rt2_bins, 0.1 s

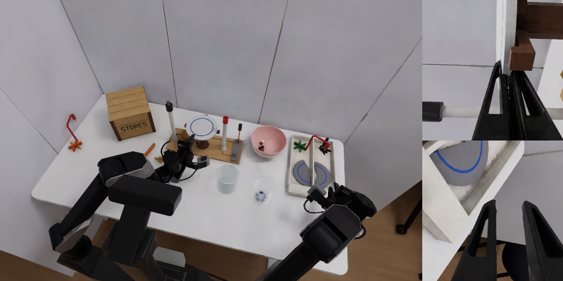R 374 -518 110, 91 -1 -42, 39 -35 85, 19. L 457 24 128, 99 -11 1, 0 -2 -100, 6. Camera -138 -195 965, 57 14 -81, 24 -97 0

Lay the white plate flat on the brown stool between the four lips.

0 128 128 128 128 128 128 202 128 128 127 128 128 128 255
